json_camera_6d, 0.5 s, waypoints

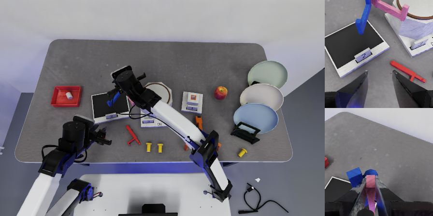R -176 -128 809, -47 -46 76, 85 -47 24, 10. L -248 80 762, 21 -31 93, 94 32 -11, 31. Camera 942, 3 -41 -91
{"right": {"position": [-0.176, -0.128, 0.809], "rotation": [-0.245, -0.755, -0.609, 0.849, -0.470, 0.242], "gripper": 0.010}, "left": {"position": [-0.248, 0.080, 0.762], "rotation": [0.260, -0.896, -0.359, 0.942, 0.318, -0.111], "gripper": 0.031}}

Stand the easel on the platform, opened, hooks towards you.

{"right": {"position": [-0.252, -0.113, 0.865], "rotation": [-0.313, -0.700, -0.642, 0.734, -0.607, 0.304], "gripper": 0.000}, "left": {"position": [-0.249, 0.080, 0.760], "rotation": [0.259, -0.896, -0.362, 0.942, 0.318, -0.112], "gripper": 0.031}}
